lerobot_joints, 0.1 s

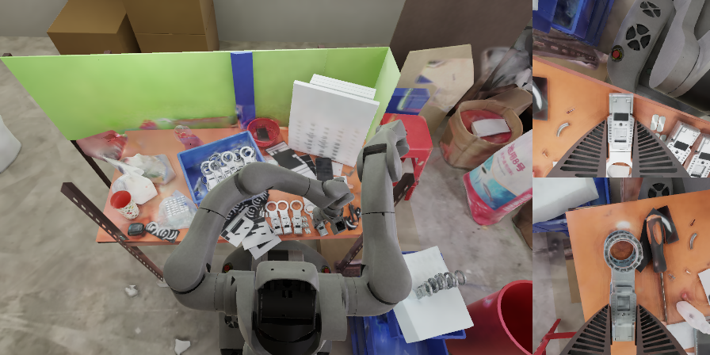R joints 41 3 147 -61 -8 49 -39, 539 -384 58, 1 3 -100, 7 100 3, 35. L joints -28 -16 120 -80 -21 25 -61, 397 -171 16, 12 6 -99, -42 91 0, 37. Camera -171 36 1246, 54 2 -84, 3 -100 0
{"right_j1.pos": 40.7, "right_j2.pos": 3.2, "right_j3.pos": 147.4, "right_j4.pos": -61.2, "right_j5.pos": -7.5, "right_j6.pos": 49.4, "right_j7.pos": -39.1, "right_grip.pos": 29, "left_j1.pos": -28.1, "left_j2.pos": -16.2, "left_j3.pos": 119.5, "left_j4.pos": -79.7, "left_j5.pos": -20.6, "left_j6.pos": 25.1, "left_j7.pos": -61.1, "left_grip.pos": 31}

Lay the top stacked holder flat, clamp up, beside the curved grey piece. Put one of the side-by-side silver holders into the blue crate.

{"right_j1.pos": 41.4, "right_j2.pos": 3.4, "right_j3.pos": 147.4, "right_j4.pos": -62.2, "right_j5.pos": -7.9, "right_j6.pos": 49.2, "right_j7.pos": -39.2, "right_grip.pos": 0, "left_j1.pos": -28.8, "left_j2.pos": -15.9, "left_j3.pos": 119.2, "left_j4.pos": -80.6, "left_j5.pos": -20.7, "left_j6.pos": 25.8, "left_j7.pos": -61.2, "left_grip.pos": 0}
